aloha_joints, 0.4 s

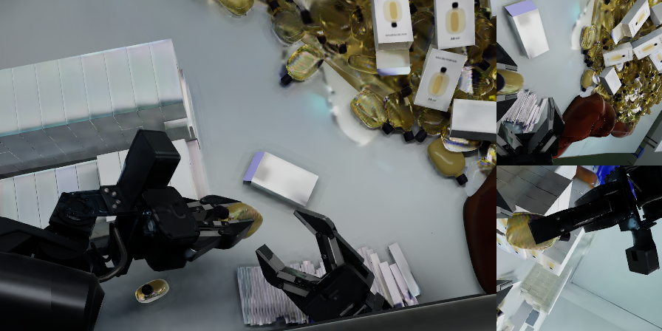R joints 19 -40 53 -107 20 -15 -35, 248 -24 166, 82 57 2, 51 -74 44, 63. L joints 11 24 -18 -135 3 66 -58, 271 33 181, 6 -82 -57, -85 -34 41, 23. Camera 156 33 902, 24 -4 -97, -15 -99 0
[0.199, 0.419, -0.313, -2.351, 0.044, 1.160, -1.015, 0.21, 0.332, -0.703, 0.926, -1.867, 0.341, -0.263, -0.615, 0.59]

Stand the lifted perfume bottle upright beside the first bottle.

[0.365, 0.536, -0.253, -2.453, 0.010, 1.087, -1.000, 0.11, 0.352, -0.745, 0.900, -1.918, 0.296, -0.222, -0.594, 0.60]
